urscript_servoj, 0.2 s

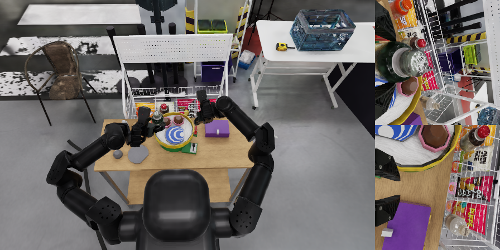R joints -91 -32 85 -69 -145 61 -62, 587 -130 253, 34 6 -94, 19 -98 1, 26. L joints -68 55 -60 -119 113 42 51, 558 113 327, 76 -29 -58, -36 -93 1, 67. Camera -147 -31 1361, 54 -1 -84, -2 -100 1
servoj([-1.5884, -0.5543, 1.4878, -1.1967, -2.5373, 1.0562, -1.0895]) # right
rq_move(185) # right
servoj([-1.1942, 0.9647, -1.0547, -2.0691, 1.9670, 0.7308, 0.8964]) # left
rq_move(73) # left

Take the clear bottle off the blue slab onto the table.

servoj([-1.2000, 1.0435, -1.0233, -2.0482, 1.9433, 0.7638, 0.8026]) # left
rq_move(106) # left
